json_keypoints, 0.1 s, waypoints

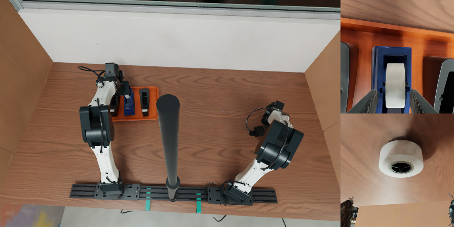R 258 -501 76, -20 -51 -84, 94 -35 -1, 85. L 502 281 115, 44 -9 -89, 15 -97 18, 32. Camera -107 17 1025, 47 1 -88, 4 -100 1
{"right": {"points": [281.7, -440.4, 177.1, 209.1, -482.8, 76.6, 307.4, -519.4, 75.8]}, "left": {"points": [448.9, 292.1, 221.9, 506.1, 255.7, 119.5, 498.1, 306.0, 110.2]}}

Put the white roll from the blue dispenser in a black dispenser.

{"right": {"points": [281.4, -441.1, 177.2, 208.4, -482.8, 76.8, 306.8, -519.5, 75.4]}, "left": {"points": [449.8, 289.9, 204.7, 503.6, 252.3, 101.0, 495.7, 302.1, 91.6]}}
